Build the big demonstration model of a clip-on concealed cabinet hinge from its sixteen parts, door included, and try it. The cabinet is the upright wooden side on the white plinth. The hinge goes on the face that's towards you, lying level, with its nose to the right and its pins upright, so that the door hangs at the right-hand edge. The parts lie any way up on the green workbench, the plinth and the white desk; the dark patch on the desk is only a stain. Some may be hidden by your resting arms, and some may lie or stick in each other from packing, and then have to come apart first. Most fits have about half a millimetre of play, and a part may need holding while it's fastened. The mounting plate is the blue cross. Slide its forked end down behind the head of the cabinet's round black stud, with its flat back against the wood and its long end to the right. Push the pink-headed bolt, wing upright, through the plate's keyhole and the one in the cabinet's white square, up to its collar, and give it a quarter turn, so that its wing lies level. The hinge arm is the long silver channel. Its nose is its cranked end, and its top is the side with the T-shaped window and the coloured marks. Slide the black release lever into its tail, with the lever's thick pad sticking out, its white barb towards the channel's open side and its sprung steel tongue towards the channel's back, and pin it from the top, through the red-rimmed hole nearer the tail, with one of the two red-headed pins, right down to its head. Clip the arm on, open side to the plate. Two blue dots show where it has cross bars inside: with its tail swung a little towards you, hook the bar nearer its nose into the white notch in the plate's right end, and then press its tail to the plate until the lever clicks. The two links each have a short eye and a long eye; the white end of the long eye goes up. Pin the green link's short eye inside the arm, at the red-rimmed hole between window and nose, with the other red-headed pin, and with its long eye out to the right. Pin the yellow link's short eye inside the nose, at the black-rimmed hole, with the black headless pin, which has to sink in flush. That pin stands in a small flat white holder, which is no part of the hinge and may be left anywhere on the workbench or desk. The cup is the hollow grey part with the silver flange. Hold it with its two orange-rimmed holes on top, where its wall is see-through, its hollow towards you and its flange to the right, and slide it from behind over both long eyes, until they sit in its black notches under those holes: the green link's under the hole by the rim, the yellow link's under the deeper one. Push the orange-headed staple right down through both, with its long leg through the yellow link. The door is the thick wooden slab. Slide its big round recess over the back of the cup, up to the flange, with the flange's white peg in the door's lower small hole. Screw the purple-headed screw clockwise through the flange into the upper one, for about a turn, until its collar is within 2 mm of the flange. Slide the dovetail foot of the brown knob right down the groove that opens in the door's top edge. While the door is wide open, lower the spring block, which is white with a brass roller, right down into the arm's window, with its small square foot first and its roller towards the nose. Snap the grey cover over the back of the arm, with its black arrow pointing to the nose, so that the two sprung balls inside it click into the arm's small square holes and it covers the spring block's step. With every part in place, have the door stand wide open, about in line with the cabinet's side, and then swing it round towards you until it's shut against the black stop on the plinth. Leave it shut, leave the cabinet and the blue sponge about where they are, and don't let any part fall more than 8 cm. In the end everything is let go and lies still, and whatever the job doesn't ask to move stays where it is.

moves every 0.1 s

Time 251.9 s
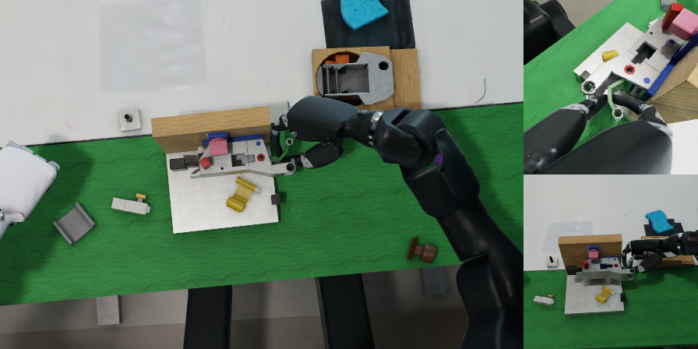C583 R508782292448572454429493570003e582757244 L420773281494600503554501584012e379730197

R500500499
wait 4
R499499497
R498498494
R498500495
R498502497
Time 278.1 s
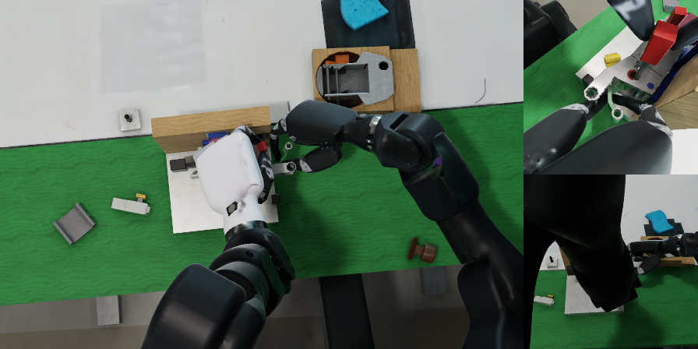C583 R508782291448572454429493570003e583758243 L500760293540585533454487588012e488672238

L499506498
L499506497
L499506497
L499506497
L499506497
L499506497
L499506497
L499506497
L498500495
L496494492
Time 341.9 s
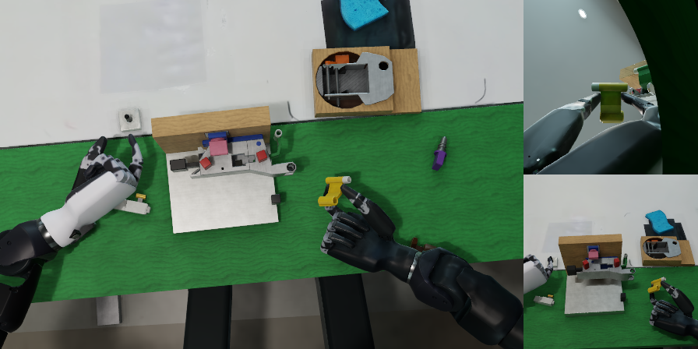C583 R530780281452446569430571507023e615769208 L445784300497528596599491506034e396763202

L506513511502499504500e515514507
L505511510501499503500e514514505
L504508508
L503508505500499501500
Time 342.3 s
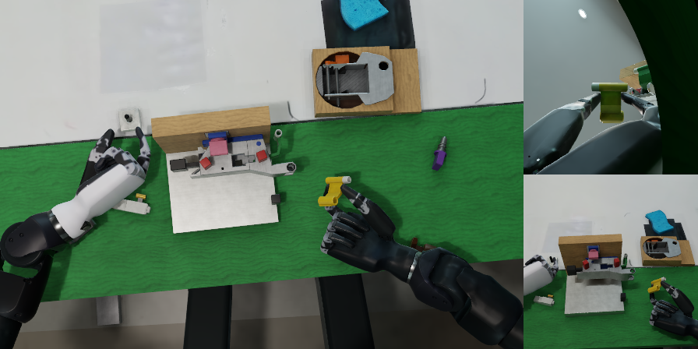C583 R530780281452446569430571507023e615769208 L447788303495527596600495507034e400767204

L502507505
L502506505501500502500
L502506506
L502505505501500502500e510509502
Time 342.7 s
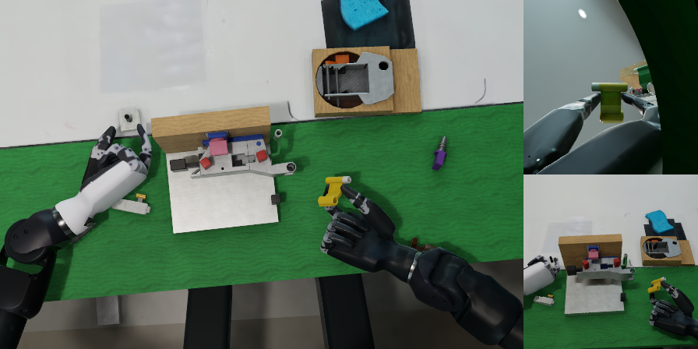C583 R530780281452446569430571507023e615769208 L447790305493525597600498507034e402768205

L502503503e508508500
L501500502
L500502500
L499503499
L499502500
L499502500
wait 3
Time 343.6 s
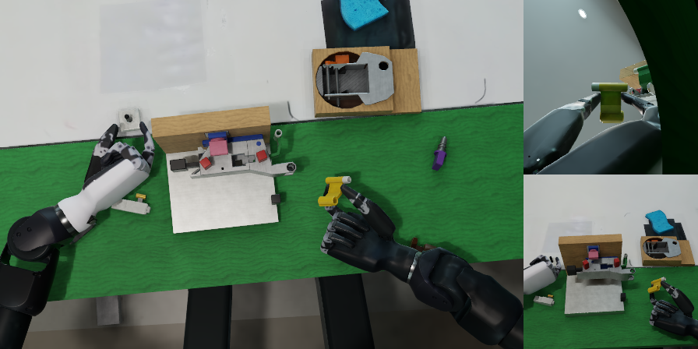C583 R530780281452446569430571507023e615769208 L448790305493525597600498507034e404770206

L499504503
L499507507
L500507509
L501504510
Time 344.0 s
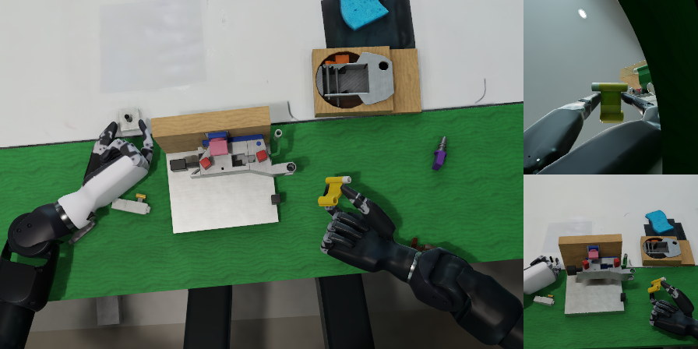C583 R530780281452446569430571507023e615769208 L447793307493526596600498508034e406771207

L501503509
L501501506e509506504
L502501505e510507503
L501502506
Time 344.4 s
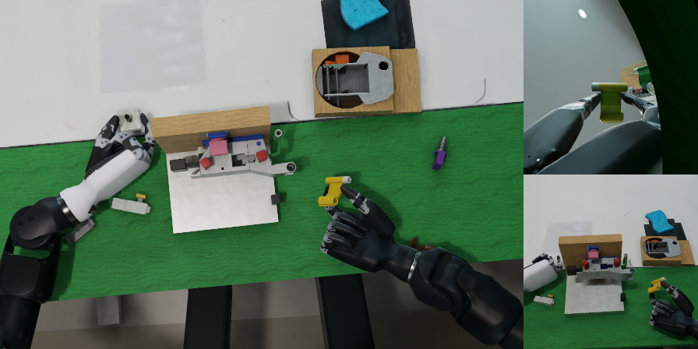C583 R530780281452446569430571507023e615769208 L447794310493525597600499507034e409772209

L499506506
L499504506
L501499505
L501498503
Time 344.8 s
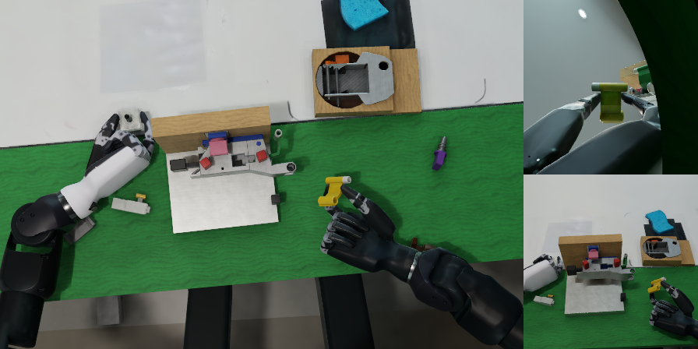C583 R530780281452446569430571507023e615769208 L447796311493526596600498508034e410773211

L501498501
hold
L501498501
L501498501
L501498501
L500498501
L500498501
hold
L500498501
L500497501
L500498501
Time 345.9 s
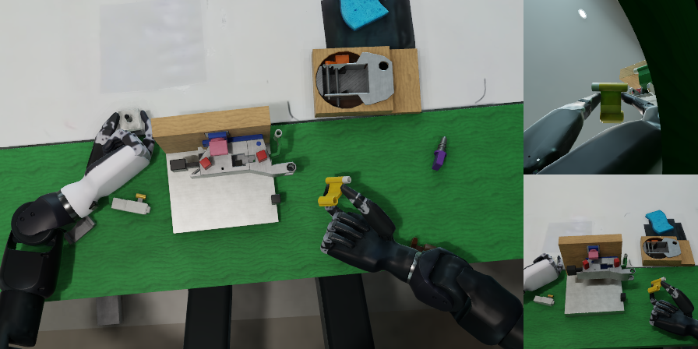C583 R530780281452446569430571507023e615769208 L447796311493525596600498507034e411773211

L500498500
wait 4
L501500500500500500468
L500500500500500500468
L500500500500500500492
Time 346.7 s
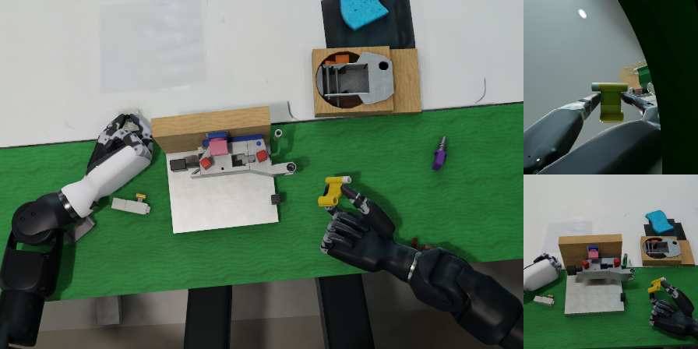C583 R530780281452446569430571507023e615769209 L447795311494525597600498507006e411773211

hold
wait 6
R497499508500496493490
R494498515499492486490
R494491523500492483490
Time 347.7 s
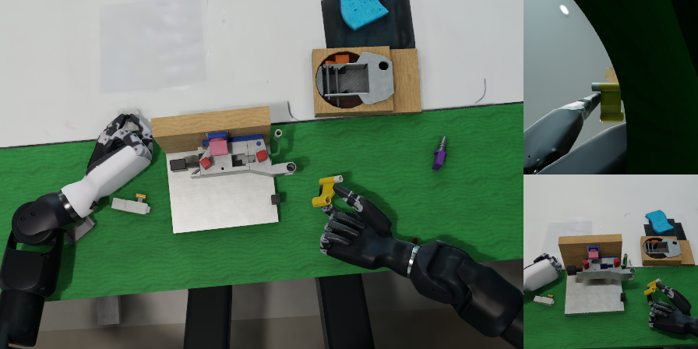C583 R528783282441456567439579499023e615765213 L447795311494525597600498507006e411773211

R494485527502492483490
R493486526501492483490
R493487527501492482490e492479531
R492486527502493482490e488481530
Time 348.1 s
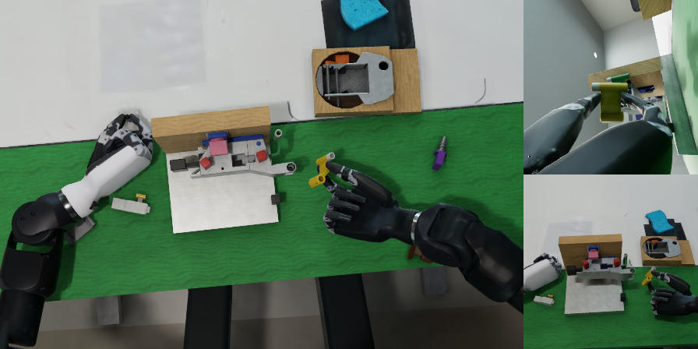C583 R526782291425475561462592492024e614757225 L447795311494525597600498507006e411773211

R490488524501494484490
R489490515501495490490
R491487515502496493490
R493491514501497492490e487495514
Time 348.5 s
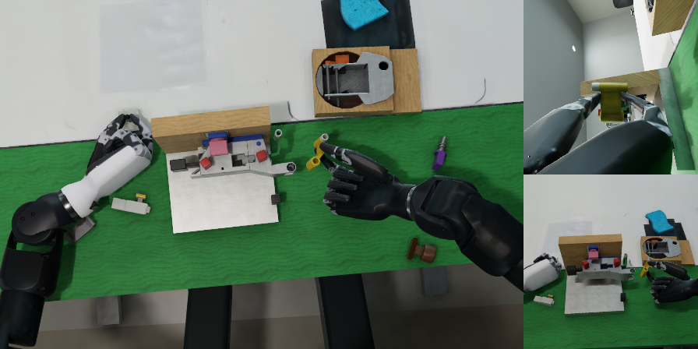C583 R525780297418488557478597489024e610751232 L447795311494525597600498507006e411773211

R492493512500497491490e486498513
R490494509500497493490
R491497504500497496490
R492495502
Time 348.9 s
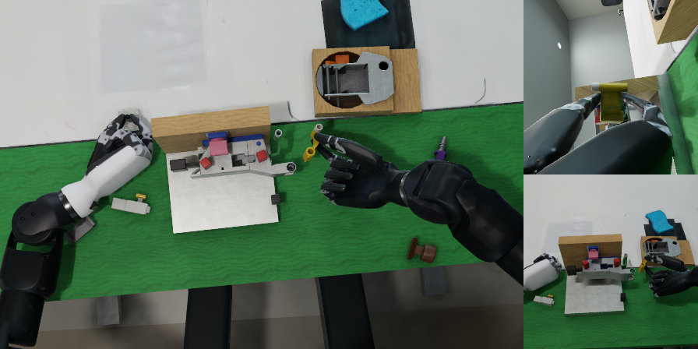C583 R523779300416495555486598488024e607750236 L447795311494525597600498507006e411773211

R492496498501499498490
R491498496500499497490
R491498497501498497490
R494497499
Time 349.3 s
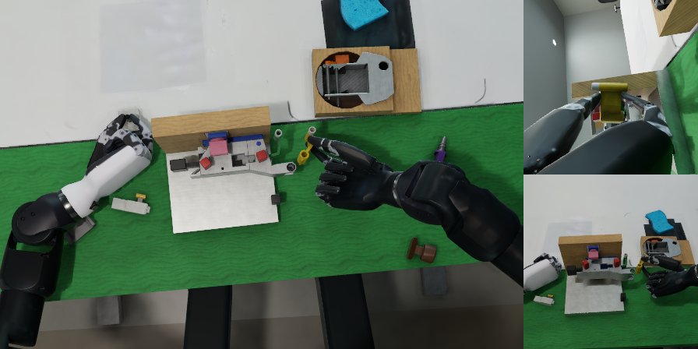C583 R520779298415498553490599488024e605749237 L447795311494525597600498507006e411773211

R496497500
R498498501
hold
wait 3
R498500498
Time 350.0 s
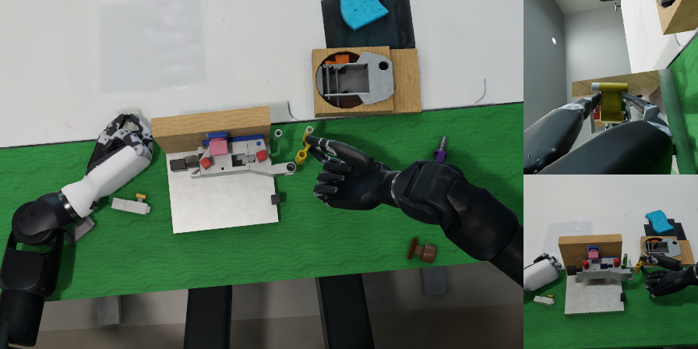C583 R520778298415498553490599488024e605749238 L447795311494525597600498507006e411773211

R496500496
R495500494
R494500494
R494501494
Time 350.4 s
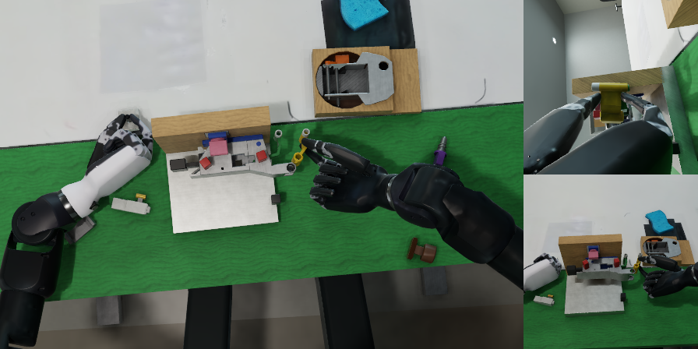C583 R518778297415498553490599489024e605749238 L447795311494525597600498507006e411773211

R494501494
R495501495
R496501495
R496501496
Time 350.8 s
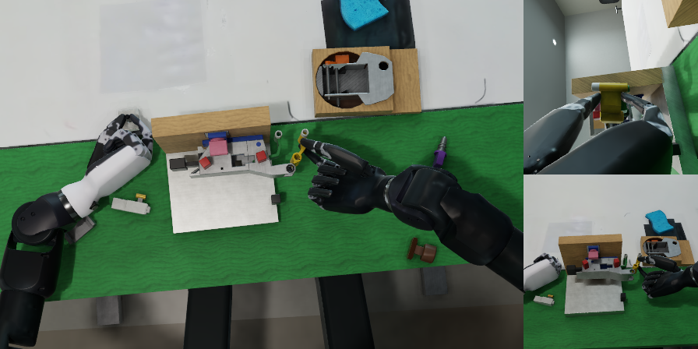C583 R518778297416498554491599489024e604749238 L447795311494525597600498507006e411773211

R496501496
R497501496
R497500496
R497501496
R497501496
R497501496
R497501496
R497501496
R497501496
R500500500500500500490
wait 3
R500502500500499501490
R500505500499498501490
R500507500
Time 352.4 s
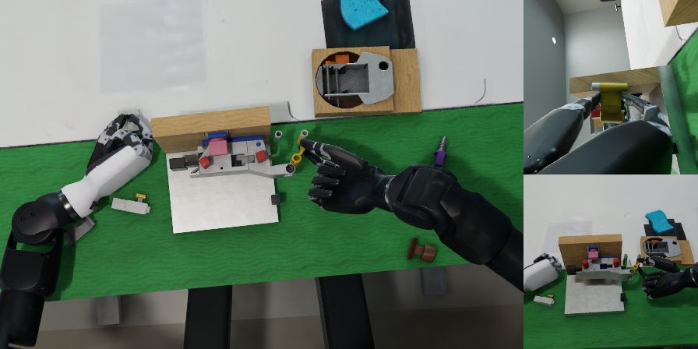C583 R518779297415498553491599489024e604750238 L447795311494525597600498507006e411773211

R500508500
R500507500
R501507501
R502506502
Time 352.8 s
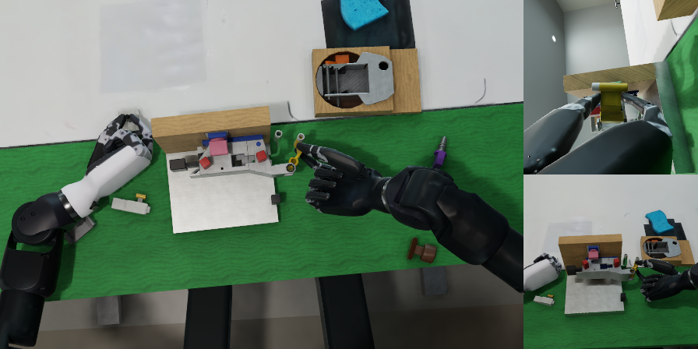C583 R516781296414497551489599489024e604751238 L447795311494525597600498507006e411773211

R503508502
R500500500500500500490
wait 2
R501502501
R501504501
R501506500500502499490
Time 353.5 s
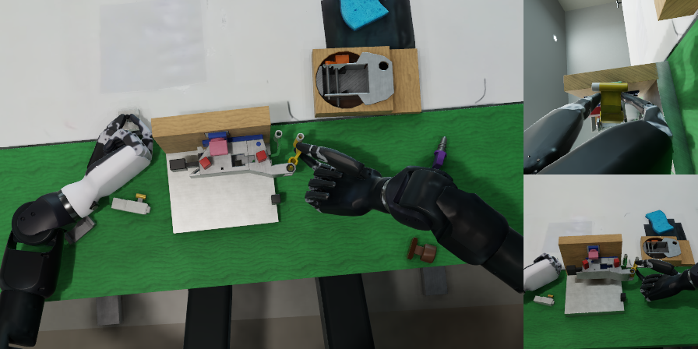C583 R516780296414496551489599489024e603751237 L447795311494525597600498507006e411773211

R501507500
R500509499
R500500500500500500490
R500500500
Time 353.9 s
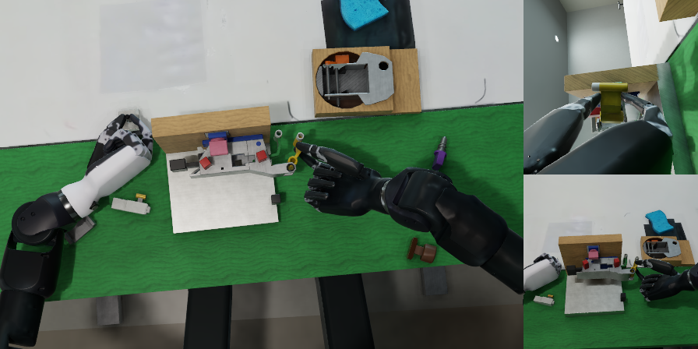C583 R516780296415495552489599490024e603752237 L447795311494525597600498507006e411773211

R501501500
R502501501
R501500501503501496490
R501499501505502492490
R500498499507501491490
R501497499508500492490
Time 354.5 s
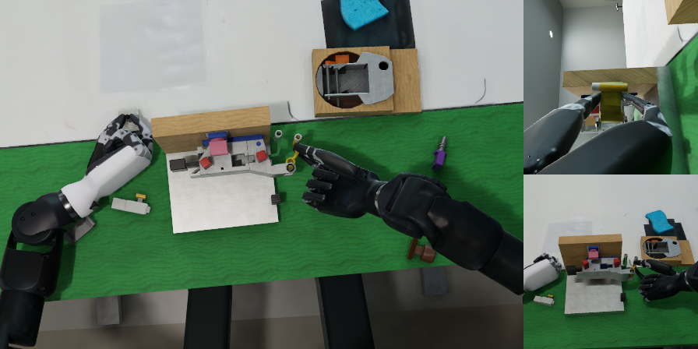C583 R515780296415499552497600498024e603751238 L447795311494525597600498507006e411773211

R502498500505500495490
R503500501
R504500503
R504500503
R504501503
R504501503
R504501502
R504501503
R504501503
R504501503
R504501503
R504501503
R504500503
R503500502
R502500501
R503501501
R503501502
R503501502
R502500502
R502500501
R502500501
R502500501
R503501502
